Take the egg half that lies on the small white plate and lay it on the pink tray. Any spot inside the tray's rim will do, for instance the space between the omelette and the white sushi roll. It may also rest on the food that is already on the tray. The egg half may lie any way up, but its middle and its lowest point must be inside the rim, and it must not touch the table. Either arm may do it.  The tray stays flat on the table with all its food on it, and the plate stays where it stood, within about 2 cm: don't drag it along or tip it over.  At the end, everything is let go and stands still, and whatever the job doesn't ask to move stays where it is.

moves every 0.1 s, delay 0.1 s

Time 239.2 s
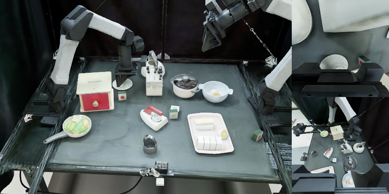C539 R550637496426565514518501598074 L463709530505598479493479402045

L500500500500500500485
L500500500500500500485
L500500500500500500485
L500500500500500500485
L500500500500500500493
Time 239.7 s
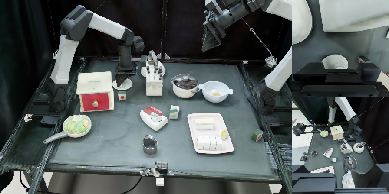C539 R550637496426565514518501598074 L463709530505598479493479402035

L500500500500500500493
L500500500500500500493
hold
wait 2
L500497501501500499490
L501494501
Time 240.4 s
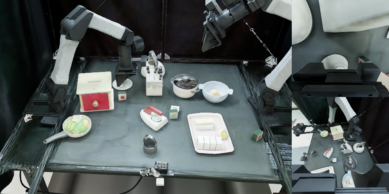C539 R550637496426565514518501598074 L463709530505598479493479402035

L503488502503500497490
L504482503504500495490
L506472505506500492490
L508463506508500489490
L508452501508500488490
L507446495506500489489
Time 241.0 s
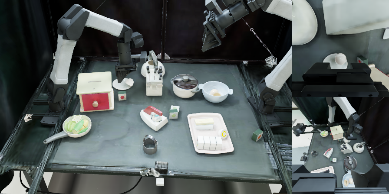C539 R550637496426565514518501598074 L465702532512598484492485401026

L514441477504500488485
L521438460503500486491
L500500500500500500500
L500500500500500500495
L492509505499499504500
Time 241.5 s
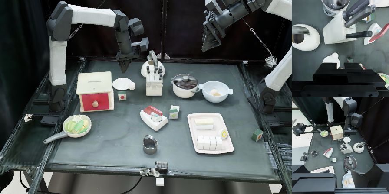C539 R550637496426565514518501598074 L470690527520597486491488401000

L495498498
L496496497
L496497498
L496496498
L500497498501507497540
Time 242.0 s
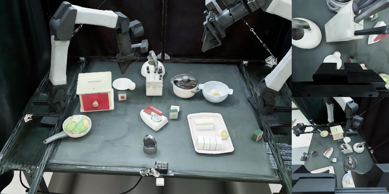C539 R550637496426565514518501598074 L469691526519597486491487401000

L505498499501511493540
L511499499501517488540
L514501498499522484532
L512506495498525483515
L511510495497526483506
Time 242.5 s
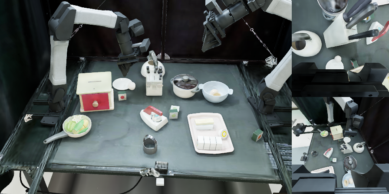C539 R550637496426565514518501598074 L474691527528595484475491404060

L508514495497524485500
L506517496498521486500
L502521496498515491500
L498524496498509495500
L496526497498505498500
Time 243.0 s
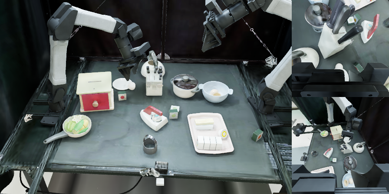C539 R550637496426565514518501598074 L480696527539588475450497413062

L493530497497502501500
L490531497497501502500
L489532497497501503500
L489527497497500503500
L490522497497500503500
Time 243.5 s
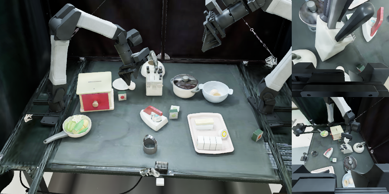C539 R550637496426565514518501598074 L481704527541587474448499415062

L490517497497500503500
L491514498497500502500
L491513498497500502500
L491513498497500502500
L490513497497500503500
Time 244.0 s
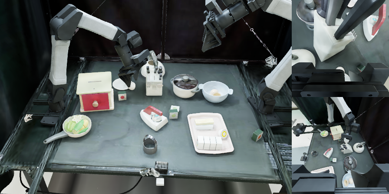C539 R550637496426565514518501598074 L481705527541587474448499415062

L490513497497500503500
L492511498498500502500
L496506499
hold
hold
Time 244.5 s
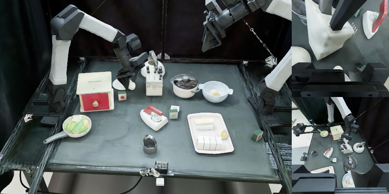C539 R550637496426565514518501598074 L478708526539588472448496415062

hold
L501503502
L502505503
L502505503
L502506503
L503505503
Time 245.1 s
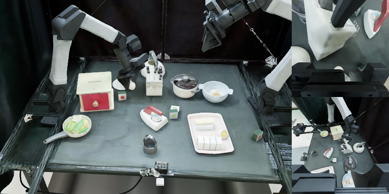C539 R550637496426565514518501598074 L479710527539588472448496415062

L502504503
L501504502500500500495
L502504501500500500495
L501504501
L500503500
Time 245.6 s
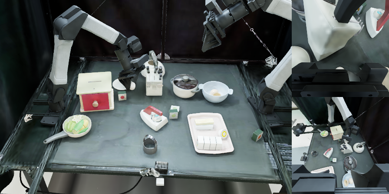C539 R550637496426565514518501598074 L479712527540587472448496415056

L500502500
L500502500
L500502500
L500502500
L500502500
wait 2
L500502500
L500501500500500501494
L500500500500500501494
L499500499500500501489
L498499498499500501489
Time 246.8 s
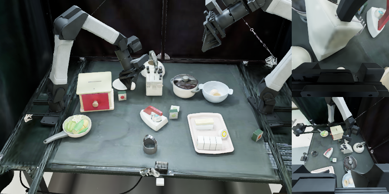C539 R550637496426565514518501598074 L480712528540587472447497415047

L498499499499500501489
L498499498499499502489
L498499497499500502494
L499499498499499501489
L499499499499499501494
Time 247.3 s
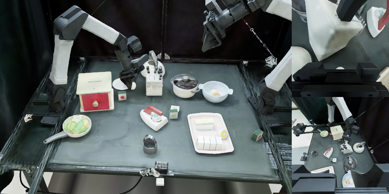C539 R550637496426565514518501598074 L480712528541587473447498415035

L499499499499499501494
L499499499500499501494
L500499500500499500504
hold
hold
L501496500
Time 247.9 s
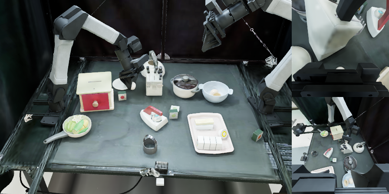C539 R550637496426565514518501598074 L480712528540587472447497415035

L502493501501499499500
L504487502503500497500
L506481504504500495500
L508471506506500492500
L511461508508501489500
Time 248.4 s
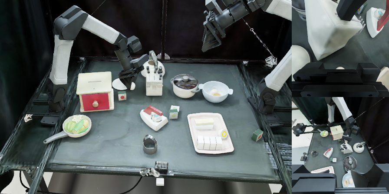C539 R550637496426565514518501598074 L478711527539588471449494414035

L512450503508500488500
L510444496507498489500
L512441476505496489500
L515439459504495489500
L516446444503493490500
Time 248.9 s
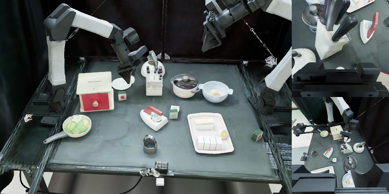C539 R550637496426565514518501598074 L480697522545585475451501413035

L514457437501491492500
L516471436500488494500
L520478437499487495500
L526481440499485495500
L531482443499485495500
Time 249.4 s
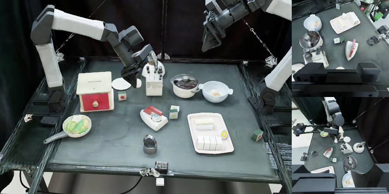C539 R550637496426565514518501598074 L488685493553582476455503411035

L543481449500484493500
L555481452500484491500
L562483457500485490500
L565484459499486490500
L570487463499486490500
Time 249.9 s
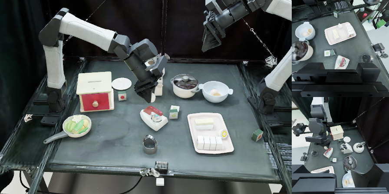C539 R550637496426565514518501598074 L506684467557580482467502405035

L572489465499487489500
L575493469498488489500
L575496472498489489500
L570501477498489489500
L563504480499490490500
